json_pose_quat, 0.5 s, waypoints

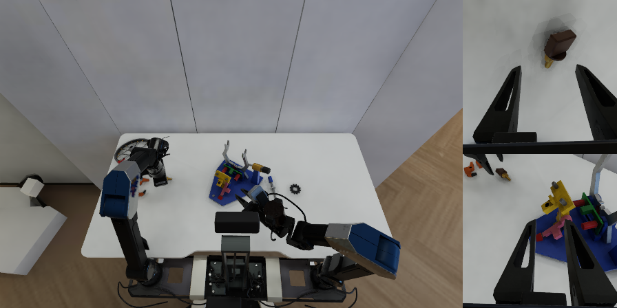R 218 -15 193, 70 66 -26, 69 -73 0, 26. L 352 313 59, 23 6 -97, 92 30 24, 52. Camera -139 4 951, 57 2 -82, 2 -100 -1
{"right": {"position": [0.218, -0.015, 0.193], "rotation": [0.225, -0.737, -0.293, -0.566], "gripper": 0.026}, "left": {"position": [0.352, 0.313, 0.059], "rotation": [0.074, 0.585, 0.802, 0.094], "gripper": 0.052}}

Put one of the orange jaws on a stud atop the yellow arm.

{"right": {"rotation": [0.226, -0.737, -0.293, -0.566], "gripper": 0.027}, "left": {"position": [0.347, 0.333, 0.058], "rotation": [0.030, 0.791, 0.601, 0.109], "gripper": 0.097}}
